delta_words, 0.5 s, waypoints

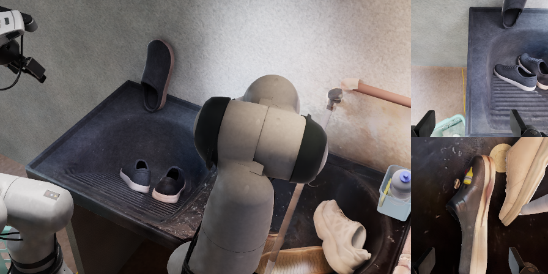R 122 1088 949, -12 97 -22, 54 -12 -83, 89. L -469 773 1146, 23 88 41, 87 0 -49, 89. Camera 1085, 0 65 76, 100 0 0

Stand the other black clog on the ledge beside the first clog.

R left 10 down 78 near 18 tipaway 0 open 1 L right 0 tipaway 0
